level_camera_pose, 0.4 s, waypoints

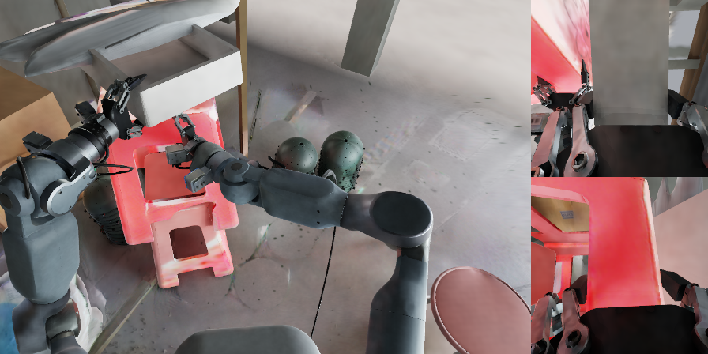R -234 578 691, -70 -1 72, 0 -100 -1, 94. L -231 427 599, 40 1 92, 0 -100 1, 84. Camera 1354, 4 75 65, 100 -5 0
R441645423430499572500400499094 L442607400540501592500400501084

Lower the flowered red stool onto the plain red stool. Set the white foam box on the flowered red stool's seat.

R448645415430500572499400500101 L442607400540501592500400501043
